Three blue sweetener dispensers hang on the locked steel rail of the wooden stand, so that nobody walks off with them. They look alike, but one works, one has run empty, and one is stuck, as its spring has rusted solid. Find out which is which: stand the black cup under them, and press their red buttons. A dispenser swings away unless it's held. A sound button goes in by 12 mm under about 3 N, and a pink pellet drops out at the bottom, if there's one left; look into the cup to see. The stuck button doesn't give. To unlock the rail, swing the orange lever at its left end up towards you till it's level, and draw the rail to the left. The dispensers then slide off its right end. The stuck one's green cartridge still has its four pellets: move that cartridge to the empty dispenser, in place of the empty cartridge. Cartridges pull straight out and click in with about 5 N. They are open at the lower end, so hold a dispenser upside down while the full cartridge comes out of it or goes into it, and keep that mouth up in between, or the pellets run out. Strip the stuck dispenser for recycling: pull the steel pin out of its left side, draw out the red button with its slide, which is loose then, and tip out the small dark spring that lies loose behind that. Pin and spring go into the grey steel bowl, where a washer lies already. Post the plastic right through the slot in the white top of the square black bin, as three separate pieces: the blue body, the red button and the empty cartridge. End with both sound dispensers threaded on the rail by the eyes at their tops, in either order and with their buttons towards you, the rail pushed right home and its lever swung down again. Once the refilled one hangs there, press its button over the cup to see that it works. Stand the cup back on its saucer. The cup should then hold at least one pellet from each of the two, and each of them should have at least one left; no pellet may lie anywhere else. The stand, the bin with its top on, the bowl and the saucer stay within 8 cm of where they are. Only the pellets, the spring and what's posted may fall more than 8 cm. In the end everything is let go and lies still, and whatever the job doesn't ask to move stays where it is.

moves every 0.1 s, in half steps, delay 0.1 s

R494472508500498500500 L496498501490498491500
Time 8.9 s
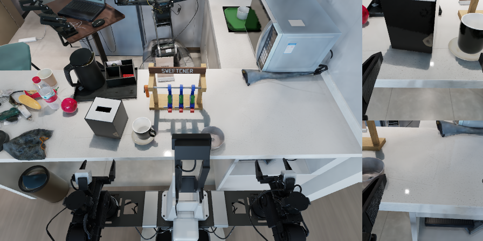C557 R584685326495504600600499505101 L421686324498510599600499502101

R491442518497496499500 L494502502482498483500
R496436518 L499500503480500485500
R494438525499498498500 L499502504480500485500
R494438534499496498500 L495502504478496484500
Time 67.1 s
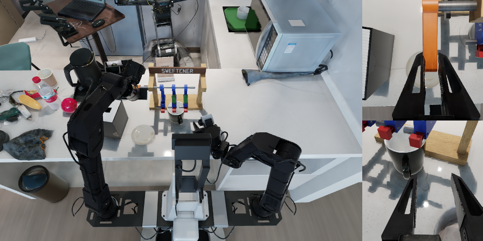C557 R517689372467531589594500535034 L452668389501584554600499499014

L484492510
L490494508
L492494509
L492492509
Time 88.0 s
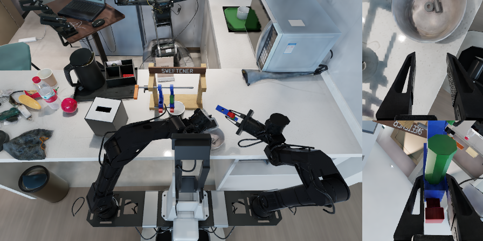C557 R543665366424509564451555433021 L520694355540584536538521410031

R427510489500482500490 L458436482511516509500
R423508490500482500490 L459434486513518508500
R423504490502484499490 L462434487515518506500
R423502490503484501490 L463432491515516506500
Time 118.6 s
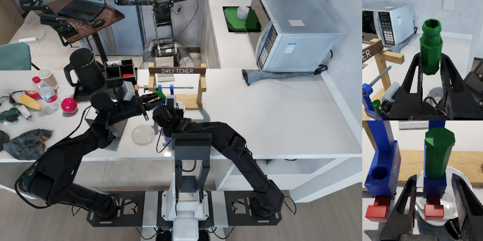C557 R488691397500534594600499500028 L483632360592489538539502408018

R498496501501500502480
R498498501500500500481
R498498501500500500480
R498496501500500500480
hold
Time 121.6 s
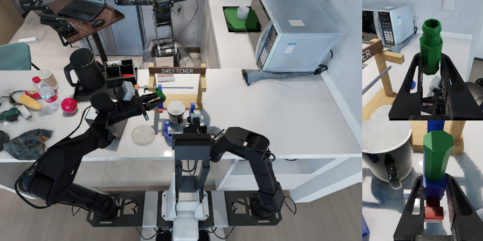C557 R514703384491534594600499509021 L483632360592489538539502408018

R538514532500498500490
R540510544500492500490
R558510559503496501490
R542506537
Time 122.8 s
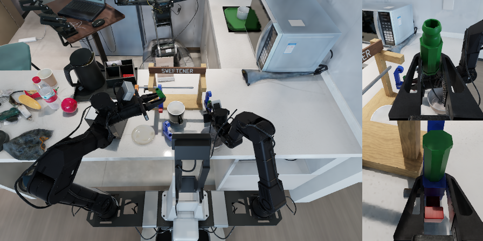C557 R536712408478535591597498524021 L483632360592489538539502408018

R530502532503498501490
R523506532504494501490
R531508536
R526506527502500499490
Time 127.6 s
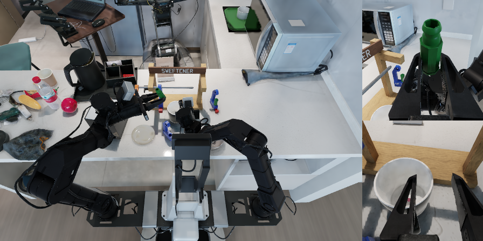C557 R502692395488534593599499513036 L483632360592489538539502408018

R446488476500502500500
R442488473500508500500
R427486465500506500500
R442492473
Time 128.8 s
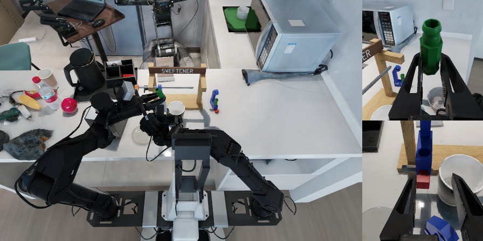C557 R478686385496534594600500504036 L483632360592489538539502408018

R493510517
R496508518500504500500
R495510516
R496508512
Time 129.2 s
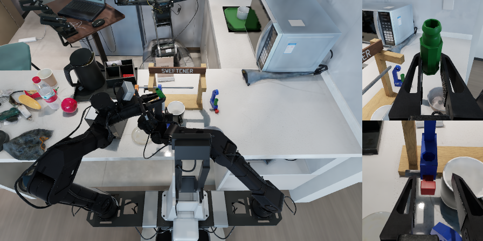C557 R476686388498534594600500502036 L483632360592489538539502408018

R500506506
R501504504
R501504504
R501504504
R501504504
R501506502
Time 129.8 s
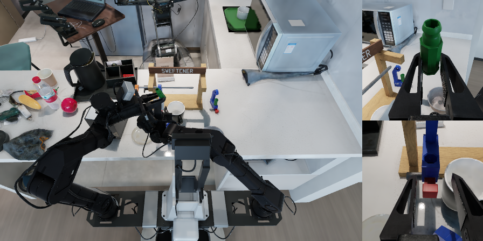C557 R476687389498534594600500502036 L483633360592489538539502408018

R501504502
hold
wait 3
R496506512
R492510522
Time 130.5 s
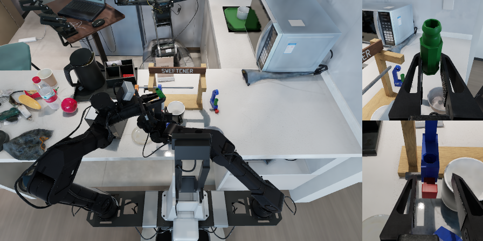C557 R476687389499534594600500501036 L483633360592489538539502408018

R494512525500498500500
R497506516
R497502511
R497502511
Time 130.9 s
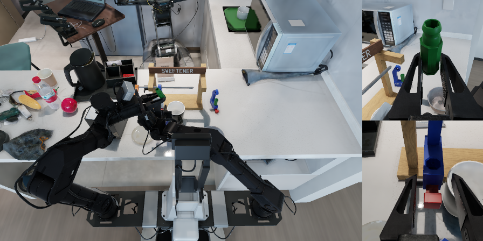C557 R475689393498534594600500502036 L483633360592489538539502408018

R498504513
R501506515
R499504515
R498504513
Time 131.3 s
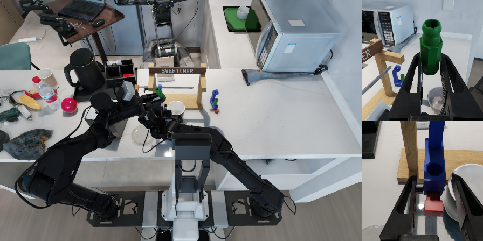C557 R475690396498534594600500502036 L483633360592489538539502408018

R498502507498500501464
R499500503497500499464
R500496500500500500480
R500496500501500502480
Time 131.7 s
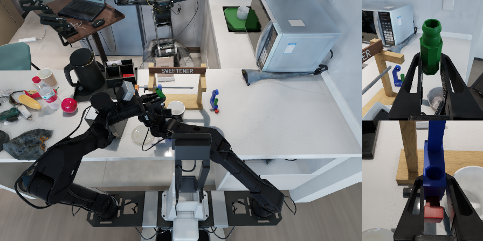C557 R475691397498535594600499502021 L483633360592489538539502408018

R500498500501500502480
hold
hold
hold
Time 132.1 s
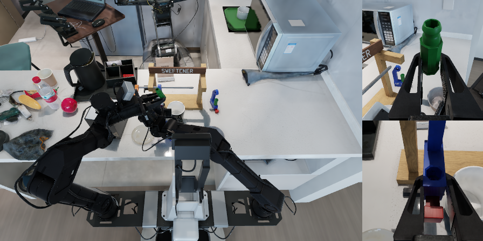C557 R475691397498534594600500502021 L483633360592489538539502408018

hold
hold
R527494499
R554490497
R578492499
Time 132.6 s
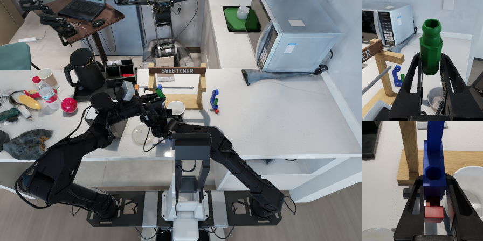C557 R477691397497535594600500503021 L483633360592489538539502408018

R581494502
R555494501
R555492501
R563494500
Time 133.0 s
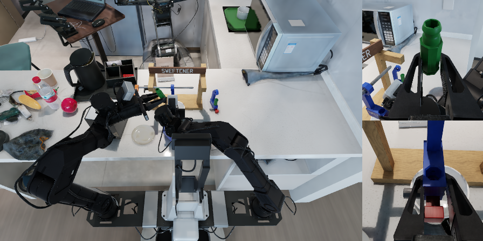C557 R490691397498535594600499503021 L483633360592489538539502408018

R555492501
R555494501
R561494501
R553492501
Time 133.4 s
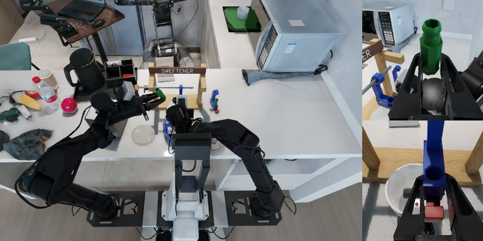C557 R501691397497535594600499503021 L483633360592489538539502408018

R555492501
R561494499
R559492499
R539492497
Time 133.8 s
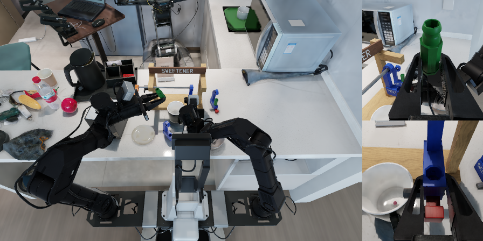C557 R512691397498536593600499502021 L483633360592489538539502408018

R514492474503498503490
R504488454
R495484436503494508490
R483480425500488513490
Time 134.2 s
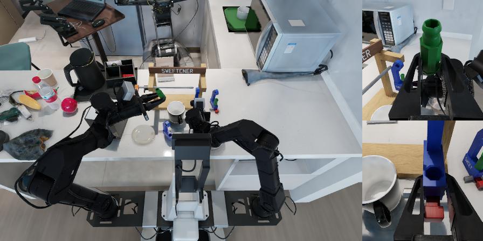C557 R517691391498536593600500502021 L483633360592489538539502408018

R485478429498488513490
R480472441496480518490
R478470453493474523490
R482462466494474527490
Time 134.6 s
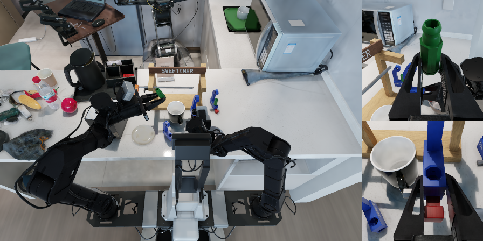C557 R513689379483539591599510514021 L483633360592489538539502408018

R483460474495476529490
R484462476493476530490
R484462478492476528490
R484460478494476527490
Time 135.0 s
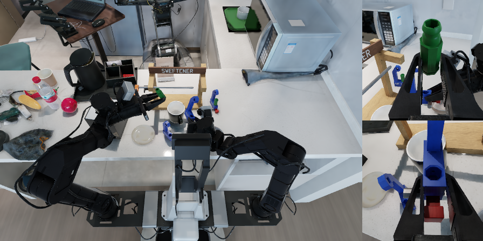C557 R509684372459540582590530531021 L483633360592489538539502408018

R482460479495476529490
R485460480495476529490
R485462480494476527490
R485462480494476527490
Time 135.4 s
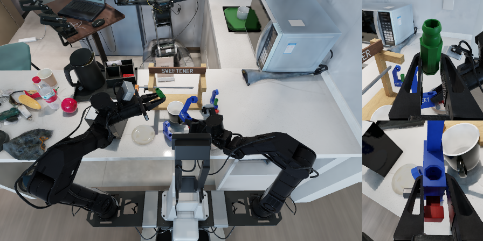C557 R505678367437535570576548544021 L483633360592489538539502408018

R482462479495476529490
R484460478495476529490
R484460478494476527490
R492472490463498540490
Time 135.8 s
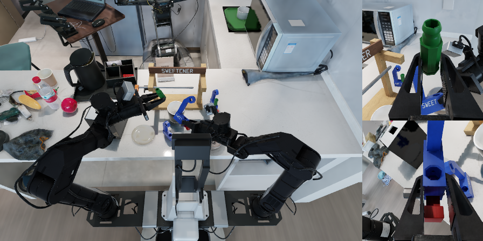C557 R501673362420526554556564552021 L483633360592489538539502408018

R498482501431518553490
R501488504423522553490
R499488503423522553490
R499488503421522554490
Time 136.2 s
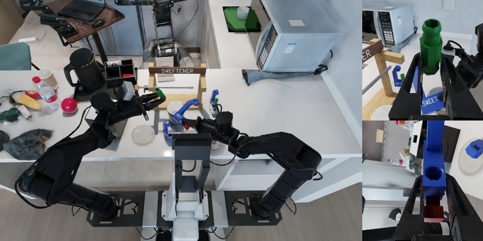C557 R501671361417523551530595505021 L483633360592489538539502408018

R498490501420522552490
R498490501422522551490
R498490501422522551490
R493464504458518546490
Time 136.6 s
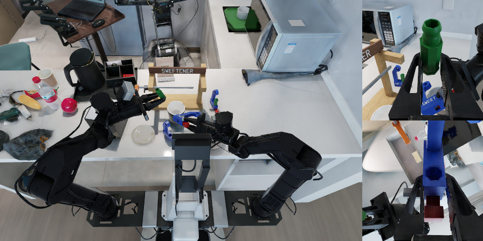C557 R501672361418524551489582444021 L483633360592489538539502408018

R489442510493514536490
R484430510501512535490
R484434510501512534490
R485432511503512535490
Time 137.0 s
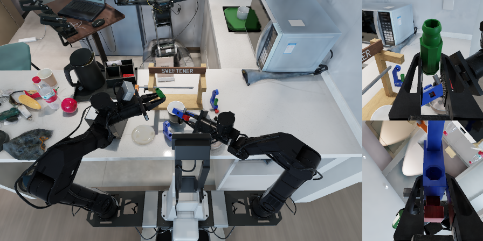C557 R500663364420510559462568437021 L483633360592489538539502408018

R485430511504512537490
R484430510502512537490
R484430508501512535490
R484430510501512535490 L511522507
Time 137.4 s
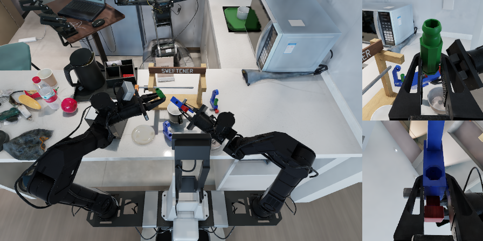C557 R499652367426493567441556441021 L483633360592489538539502408018

R486428509502512537490 L521544512503498501490
R486428509504512537490 L528562516
R485430507501512535490 L531566517497502505490
R488452502501506523490 L528560516
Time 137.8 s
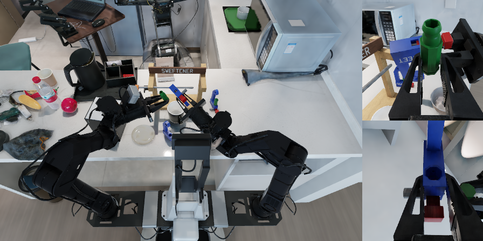C557 R497641370437478575424540448021 L487639362591488539540504408018

R492474494503500509490 L523552513499500503490
R496486495 L520544510
R496488495 L512526504
R496488495 L509522503
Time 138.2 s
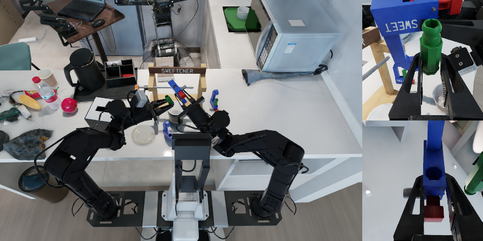C557 R496638370440474576421536450021 L490647365591489539540505408018

R496488495 L509518503503500501490
R499490496 L511520503
R500494500 L511522503
L509520503
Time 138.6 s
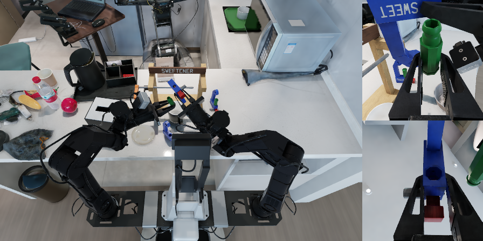C557 R496636370440473575421535450021 L492650366591489539540506409018

L509518503
L509518503
L506512500
L504508499
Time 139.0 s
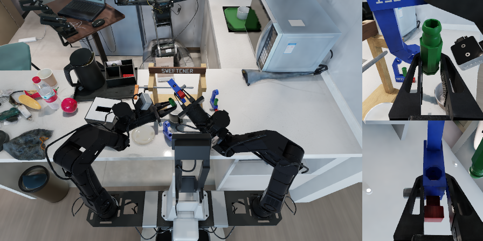C557 R496636370440473575421535450021 L493652367591489539540506408018

L501502497
L503502497
L501502497
hold
hold
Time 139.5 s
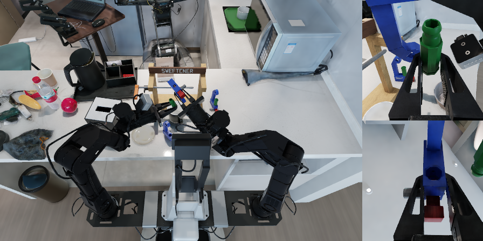C557 R496636370440473575421535450021 L493653367591489539540506408018

hold
L518494511499500498490
L534490520498502494490
L542486524
L538486525
L527488516
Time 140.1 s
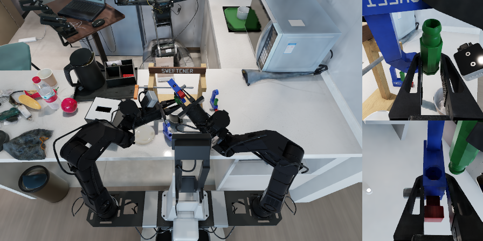C557 R496636370440473575421535450021 L499652370591488539539504408018

L514490510
L502488506
L496482501
L491474499
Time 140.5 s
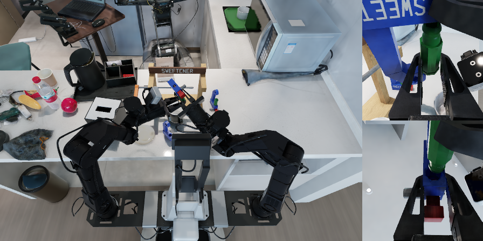C557 R496636370440473575421535450021 L501651372592489538539503408018

L489466497
L488456496
L488452496
L489448493
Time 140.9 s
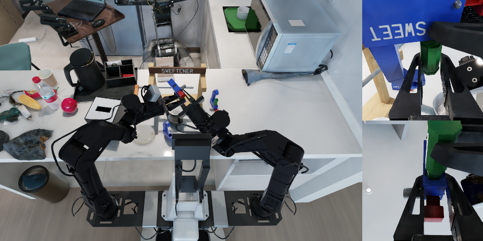C557 R496636370440472575421535450021 L500647371592490539539502408018

L489444491506498498490
R500508500 L489444491509498495490
R498510501 L489442491510498492490
R499510503 L491452492511498494490
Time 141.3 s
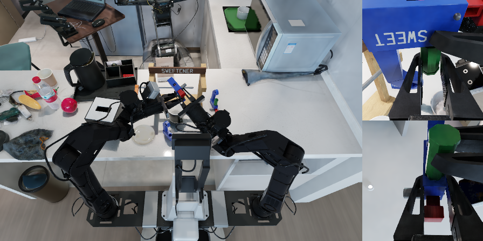C557 R496634369440470574420534450021 L500643370592492539539501408018

R499512503 L492458496509498495490
R499510503 L496474499510500492490
R499510503 L498486501510500492490
R499510503 L501494502508498493490
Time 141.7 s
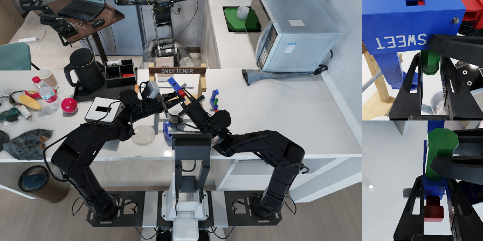C557 R496634369440470574420534450021 L500643370592492539539502408018

R498506501 L501498502505498496490
L501500502
L501502502
L501506502
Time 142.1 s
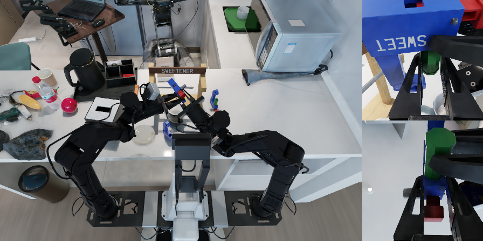C557 R496635370440472575421534450021 L500645371591490539540503408018

R499494498 L503508503
R501494497 L501508504
R501494497 L503510501
R499494498 L501508502
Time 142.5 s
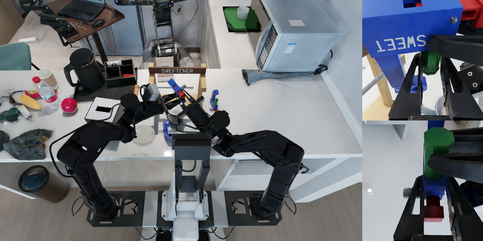C557 R496636370440473576421535450021 L500645371591488539540504409018

R499494498 L501504502
R499494498
R501494497
R502494499
R502494499
R500496500
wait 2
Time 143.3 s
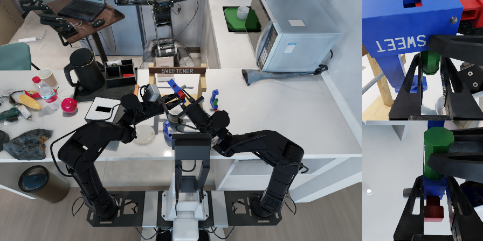C557 R496637370440473575421535450021 L500646371591488540540504409018

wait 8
L500502500500500500514
L502502499500500500512
L473502488502500499509
L443496475
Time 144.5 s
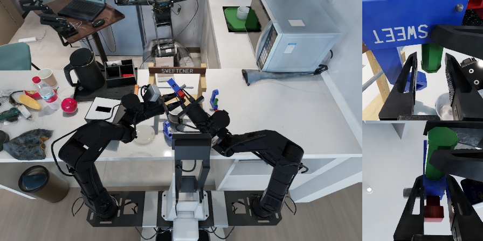C557 R495636370440472575421535450021 L500647371591489539540503408028

R502504499 L450492483
L447488482504496499500
L437494475501496502500
L436496479501494502500
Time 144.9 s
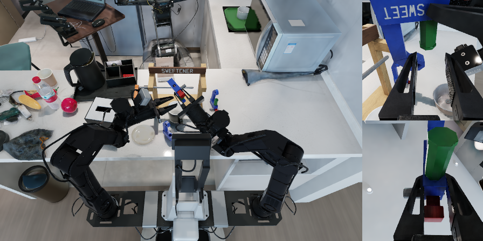C557 R495636370440472575421535450021 L491649367592490539539503408028

R503516497501496489490 L435490475501492502500
R506530494502492480490 L428492474497490505500
R509538495501492477490 L423490473498490507500
R511546496499492473490 L447486480503492503500
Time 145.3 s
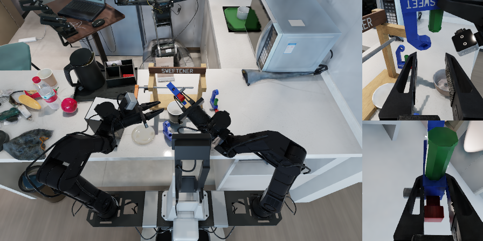C557 R495640368435477572426542447021 L479650363591496542542500409028

R511554490499490466490 L471486489504494501500
R513556489501488466490 L482492491
R513556489499488466490 L483494493503498501500
R514556491499488465490 L481494494503496503500
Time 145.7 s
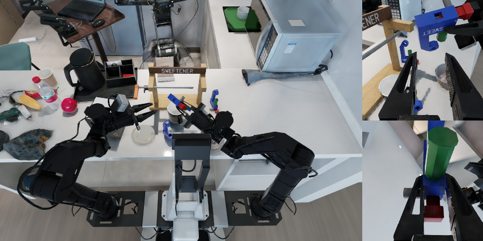C557 R497650366425493566443557441021 L473650361590497544544501410028

R513554489499488465490 L480492492
R514552491499488466490 L478490492503496501500
R513554489499488466490 L478492491
R513556489499488466490 L478494491503496501500
